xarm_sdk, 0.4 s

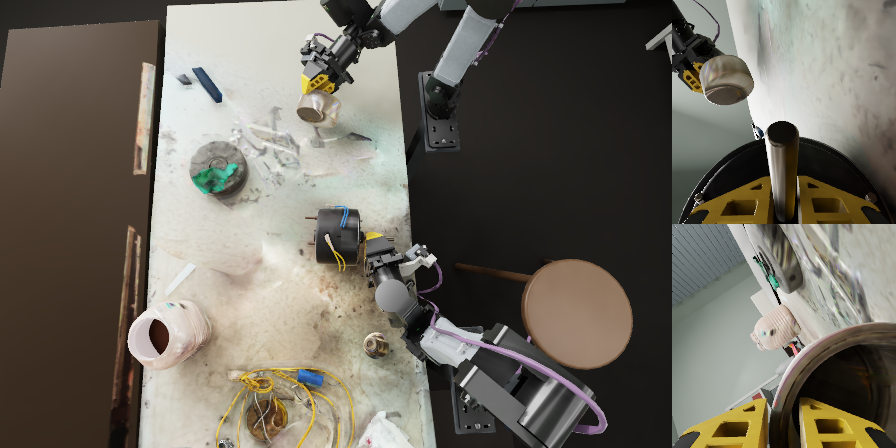R 312 -319 100, 70 66 -27, -51 20 -84, 11. L 194 9 61, 24 -91 -35, 3 37 -93, 8. Camera 275 138 854, -1 -20 -98, -100 5 0
right.set_servo_cartesian([311.6, -318.8, 100.3, -107.7, 28.4, -55.3])
right.set_gripper_position(104)
left.set_servo_cartesian([193.7, 8.6, 61.3, -110.6, 6.6, -167.8])
left.set_gripper_position(70)

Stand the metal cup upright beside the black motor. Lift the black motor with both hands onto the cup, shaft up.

right.set_servo_cartesian([314.5, -320.4, 107.7, -106.9, 26.8, -54.8])
right.set_gripper_position(0)
left.set_servo_cartesian([193.8, 8.3, 61.3, -110.6, 6.6, -167.9])
left.set_gripper_position(0)
